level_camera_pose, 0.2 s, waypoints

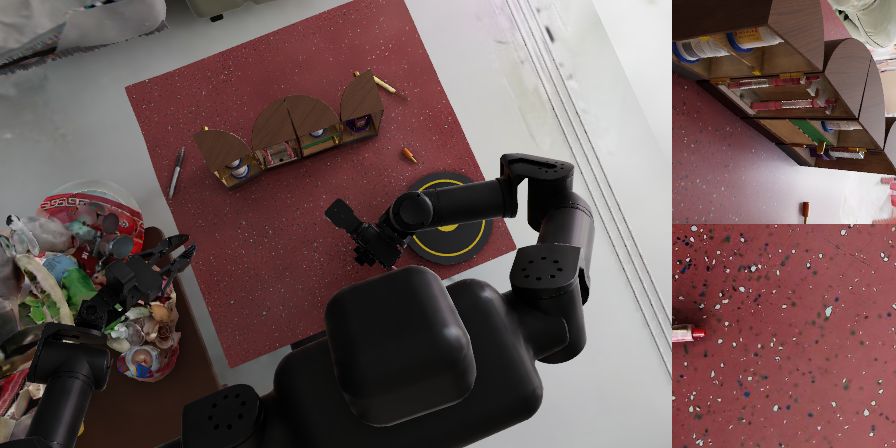R 81 1269 115, 0 100 6, 67 -4 74, 30. L -316 1126 108, 61 47 64, 72 0 -69, 17. Camera 1349, 0 99 13, 100 0 0
R520817279500600506567496574030 L421781277561547564572500431017

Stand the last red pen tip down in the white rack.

R523817277505600501566496575030
